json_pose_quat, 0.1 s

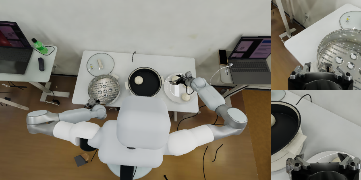R 564 -313 159, 48 43 -76, 66 -75 0, 90. L 310 377 116, 45 45 -77, 71 -70 0, 40. Camera -18 -8 1359, 35 2 -94, 8 -100 1
{"right": {"position": [0.564, -0.313, 0.159], "rotation": [0.125, -0.877, -0.333, -0.323], "gripper": 0.090}, "left": {"position": [0.310, 0.377, 0.116], "rotation": [0.130, -0.868, -0.363, -0.313], "gripper": 0.040}}

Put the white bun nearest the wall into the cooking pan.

{"right": {"position": [0.565, -0.347, 0.137], "rotation": [0.117, -0.885, -0.319, -0.320]}, "left": {"rotation": [0.129, -0.868, -0.363, -0.313], "gripper": 0.041}}
